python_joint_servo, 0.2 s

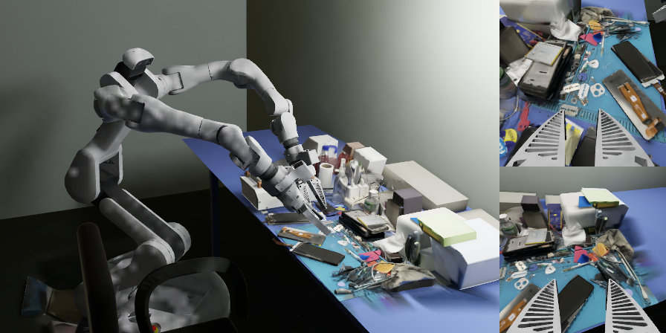R joints 55 -47 -121 -67 98 -31 13, 786 -254 134, 62 31 -72, 45 -89 0, 86. L joints -54 23 124 -75 -120 32 12, 709 14 60, 49 -29 -82, -55 -84 -3, 56. Camera 1066 -1665 841, -32 88 -34, 94 34 0
right.servo_j([0.959, -0.819, -2.107, -1.164, 1.702, -0.548, 0.233])
right.gripper.move(0.086)
left.servo_j([-0.947, 0.395, 2.159, -1.307, -2.103, 0.562, 0.215])
left.gripper.move(0.056)

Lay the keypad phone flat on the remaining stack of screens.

left.servo_j([-0.956, 0.429, 2.142, -1.221, -1.976, 0.675, 0.047])
left.gripper.move(0.055)
